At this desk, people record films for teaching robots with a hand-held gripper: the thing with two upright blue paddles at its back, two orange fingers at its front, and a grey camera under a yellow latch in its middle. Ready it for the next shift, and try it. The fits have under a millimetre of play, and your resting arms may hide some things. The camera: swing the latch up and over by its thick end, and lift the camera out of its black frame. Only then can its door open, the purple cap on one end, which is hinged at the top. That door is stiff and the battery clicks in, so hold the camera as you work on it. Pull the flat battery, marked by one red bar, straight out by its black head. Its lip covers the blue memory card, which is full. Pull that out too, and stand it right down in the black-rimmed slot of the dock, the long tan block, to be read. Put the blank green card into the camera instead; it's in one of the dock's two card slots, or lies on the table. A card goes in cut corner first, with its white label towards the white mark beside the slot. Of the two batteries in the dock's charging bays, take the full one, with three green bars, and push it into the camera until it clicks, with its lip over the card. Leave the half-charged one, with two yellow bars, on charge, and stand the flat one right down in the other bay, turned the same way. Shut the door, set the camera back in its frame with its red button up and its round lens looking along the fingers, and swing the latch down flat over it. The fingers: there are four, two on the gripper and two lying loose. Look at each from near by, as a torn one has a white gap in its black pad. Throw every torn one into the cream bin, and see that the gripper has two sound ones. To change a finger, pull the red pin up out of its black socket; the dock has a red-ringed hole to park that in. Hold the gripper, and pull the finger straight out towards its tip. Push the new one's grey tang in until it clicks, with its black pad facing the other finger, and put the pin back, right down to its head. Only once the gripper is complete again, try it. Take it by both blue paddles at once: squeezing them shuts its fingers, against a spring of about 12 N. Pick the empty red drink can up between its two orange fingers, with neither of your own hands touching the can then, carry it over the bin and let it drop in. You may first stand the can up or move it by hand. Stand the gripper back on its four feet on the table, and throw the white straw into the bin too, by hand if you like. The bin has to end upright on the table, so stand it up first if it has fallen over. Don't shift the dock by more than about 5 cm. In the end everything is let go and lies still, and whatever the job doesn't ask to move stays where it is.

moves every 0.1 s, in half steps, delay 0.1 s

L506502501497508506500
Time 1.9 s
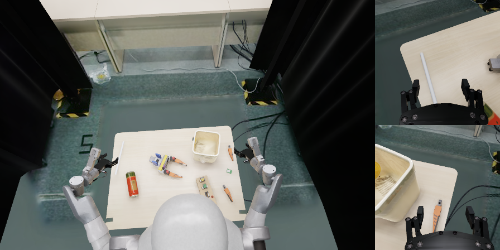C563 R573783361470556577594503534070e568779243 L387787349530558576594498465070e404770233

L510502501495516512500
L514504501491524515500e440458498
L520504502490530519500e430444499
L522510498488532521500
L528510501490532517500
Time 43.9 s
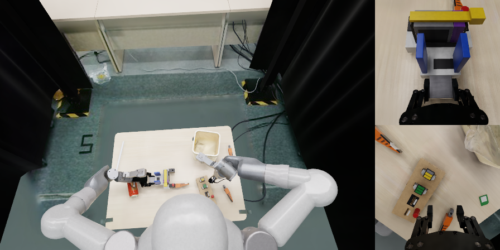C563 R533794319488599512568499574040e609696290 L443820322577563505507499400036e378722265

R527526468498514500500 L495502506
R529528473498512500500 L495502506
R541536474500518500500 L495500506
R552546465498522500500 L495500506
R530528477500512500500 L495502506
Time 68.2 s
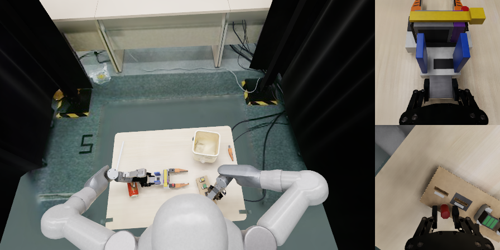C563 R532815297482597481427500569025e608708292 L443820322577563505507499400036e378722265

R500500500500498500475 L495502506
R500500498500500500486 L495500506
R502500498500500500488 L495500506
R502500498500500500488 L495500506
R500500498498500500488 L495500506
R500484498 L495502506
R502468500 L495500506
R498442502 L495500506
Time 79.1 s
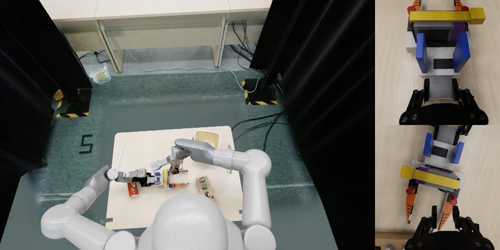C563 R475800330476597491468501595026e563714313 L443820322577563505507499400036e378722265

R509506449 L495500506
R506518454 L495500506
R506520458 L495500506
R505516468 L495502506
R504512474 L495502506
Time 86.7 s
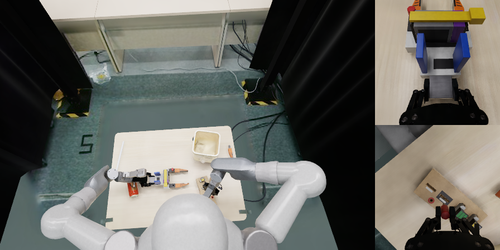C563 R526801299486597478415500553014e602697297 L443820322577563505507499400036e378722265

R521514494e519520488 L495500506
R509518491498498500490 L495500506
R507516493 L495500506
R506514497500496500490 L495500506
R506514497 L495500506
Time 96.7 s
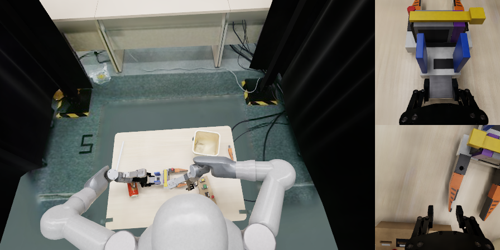C563 R493807312471595492467499595038e587721306 L443820322577563506508500400036e378722264

R465514505495530506500
R474512502496522504500
R480514498498514502500e486514501
R484514497498508502500e486502505
R490514499
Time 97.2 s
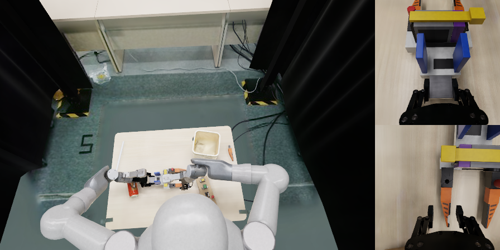C563 R487810314467594496489501599038e584730305 L443820322577563506508500400036e378722264

R492510503500502500500
R492512499500504500500
R490512497
R490510497498504500500e489496505
R492506497e491488507
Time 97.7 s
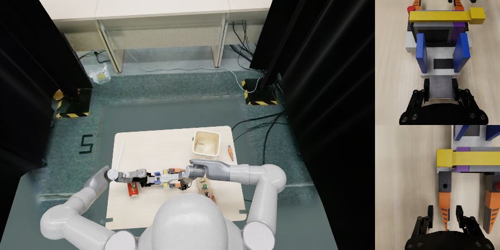C563 R485813314467594497492501600038e582732305 L443820322577563506508500400036e378722264

R498502502
hold
hold
hold
R496512502
R492526501500498502500
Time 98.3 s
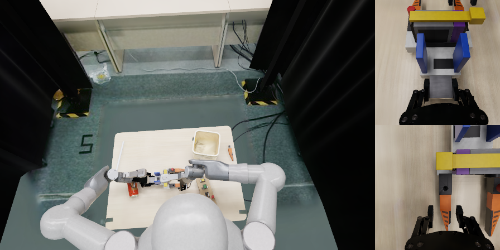C563 R484814314467594497493501600038e581731306 L443820322577563506508500400036e378722264

R490532497
R491534493
R492524495e483500506
R496516496e487492507
R500506502502498498462
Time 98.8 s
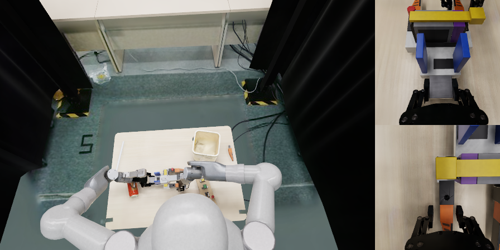C563 R482821314466594496492502600038e578732306 L443820322577563506508500400036e378722264

R500502502502500498462
R500500500500500500475
R500500500500500500481
R500500500500500500481
R500500500500500500481
R510500501
R522500502
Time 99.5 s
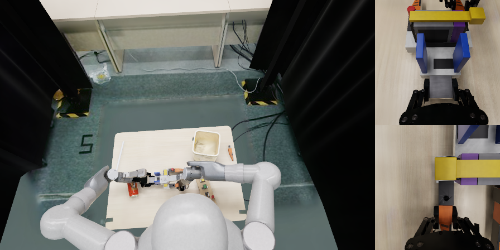C563 R482821314466594497492501600020e578731306 L443820322577563506508500400036e378722264

R540496504
R550492505
R547448510
R541408516
R534390539502504502490
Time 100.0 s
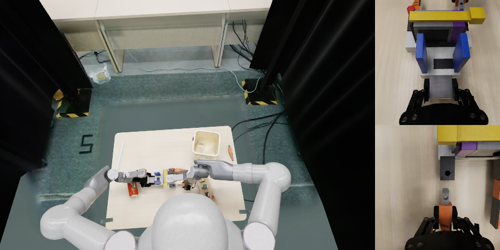C563 R492815315467594495492502600020e586726305 L443820322577564506508500400036e378722264

R533392553502508500490
R534394563504508500490e529418495
R532392561504508500490e525416492
R541404572504510500490
R545414581504510500490
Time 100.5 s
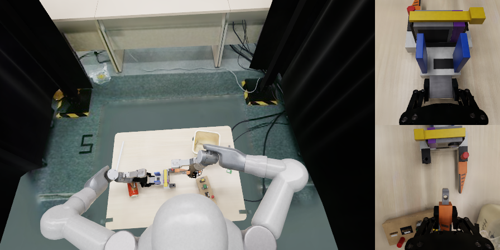C563 R500789327466594497498502600020e594708303 L443820322577564506508500400036e378722264

R545446581504510500490
R541474572502510500490
R542490564500510498490
R528492545502506498490
R526498545502506500490
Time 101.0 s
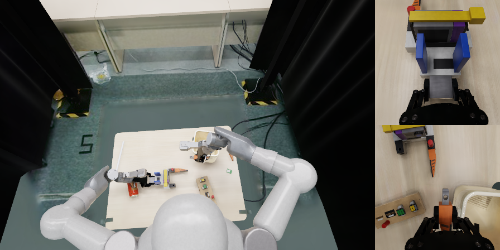C563 R510779344466594501505501600020e597700301 L443820322577564506508500400036e378722264

R530502547500508500490
R532502549500510500490
R525502538500506500490
R519502528
R512510519500504500490
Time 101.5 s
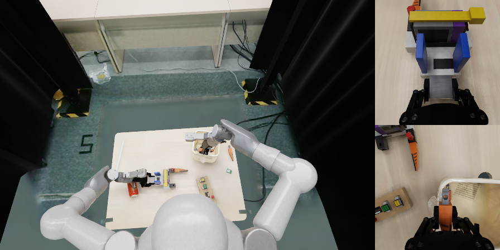C563 R516779355466594503511500599019e597700301 L443820322577564506508500400036e378722264

R509514515
R505516509500504500490
R504514504
R504514504
R503512506
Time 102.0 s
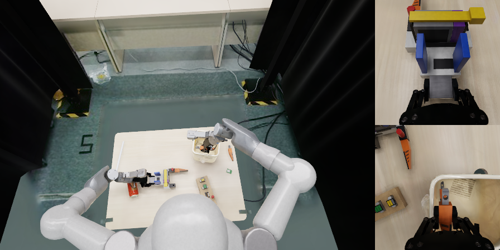C563 R518782358466594505514500599019e596701302 L443820322577564506508500400036e378722264

R506514505498502500490
R506514503
R502510500
R500506498
hold
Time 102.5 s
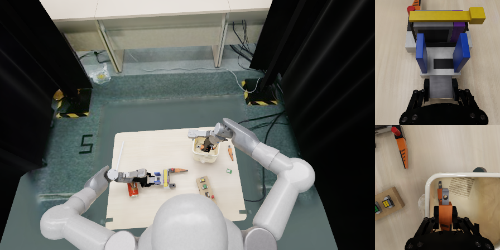C563 R519784360466594505515500599019e596702302 L443820322577564506508500400036e378722264

hold
hold
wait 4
R500500500500502500517
R500500500500502500517
R498498500500500500514
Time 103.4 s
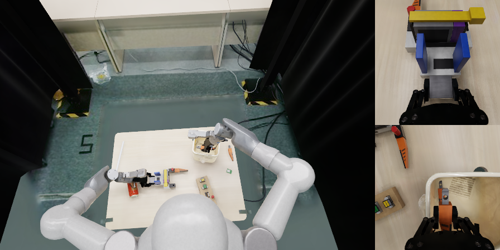C563 R519784359466594505515500599026e596702302 L443820322577564506508500400036e378722264

hold
hold
hold
hold
R506472501502504500500
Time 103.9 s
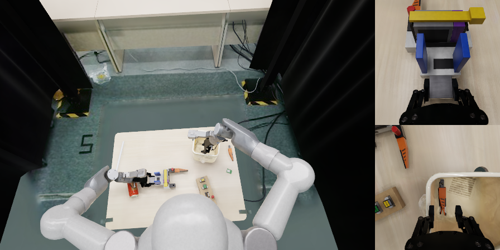C563 R519784359466594505515501599035e596702302 L443820322577564506508500400036e378722264

R514444499502506500500
R520446504502522498505
R524462506502536496505
R530480503502538498500
R538490502504538500500
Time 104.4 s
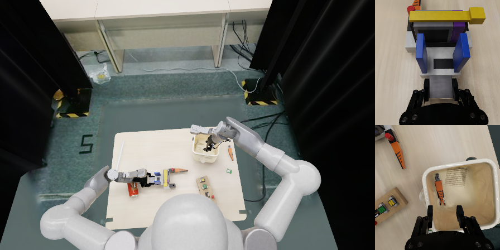C563 R523775360470595512533499594039e600700299 L443820322577564506508500400036e378722264

R550498501504538502500
R554500501504538502500e539514466
R562502502502540502500e538506463
R568500504504540500500
R568500506506540503500
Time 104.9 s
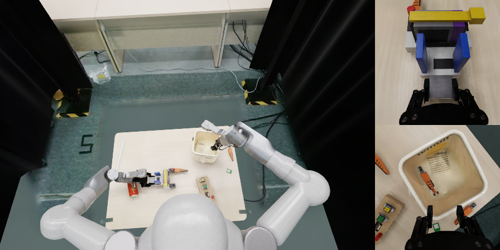C563 R536773361476593526565496576040e609705291 L443820322577564506508500400036e378722264

R566504500504538504500
R568504502504538502500e532486459
R568504504506540503500e528478462
R570510507508540501500
R566520504506538503500
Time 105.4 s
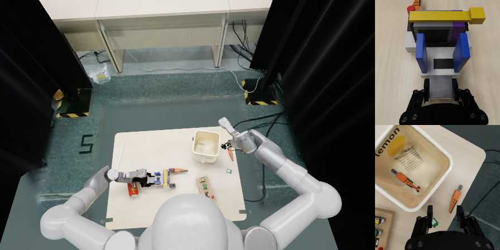C563 R553774363484591538588495548040e617706282 L443820322577564506508500400036e378722264

R548546501504532504500
R536566497504526504500
R527570492502522502500
R521572492500518502500
R511576493500514502500
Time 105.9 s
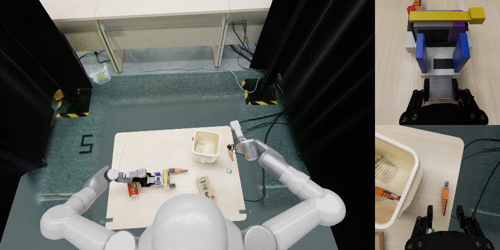C563 R563786364492588546597497524040e620709277 L443820322577564506508500400036e378722264

R509580493500512502500
R505558492500508502500
R507560493500510502500
R506562499502510502500
R507564493500508500500
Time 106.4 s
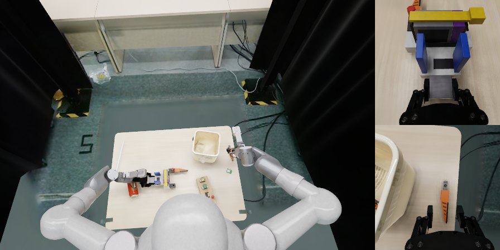C563 R564801364494587549599499513040e619714278 L443820322577564506508500400036e378722264

R507552493500508500500
R505540494500506500500
R504532498
R502526502500502500500
R502524502
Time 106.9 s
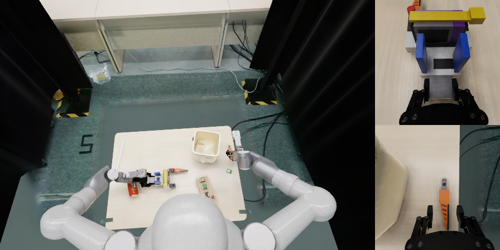C563 R565811364496586550600500508040e617717280 L443820322577564506508500400036e378722264

R502520500
R502518500498502500500
R502516500
R502516500
R502516500
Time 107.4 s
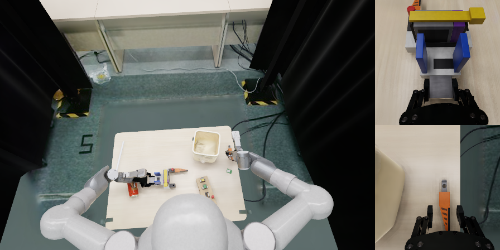C563 R565815366496587550600500507040e616719282 L443820322577564506508500400036e378722264

R500512500
R500508498
R502504498
R502504498
R502502498
R502502498
R502502498
R500502496
R500502496
R502502498
R502502498
R502502498
R502502498
R502502498
R502514504
R501524508
